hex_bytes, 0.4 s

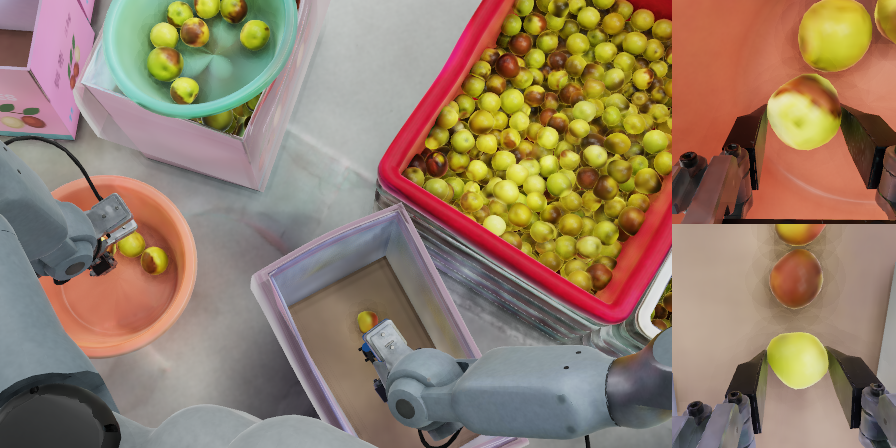R 94 1396 95, -5 99 13, 82 -4 57, 39. L -376 1400 289, -8 98 16, 57 18 -80, 44. Camera 1444, 0 97 23, 100 0 0

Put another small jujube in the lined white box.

7F37FB8607F78027FC79F7F68108557FB7FF7F7704
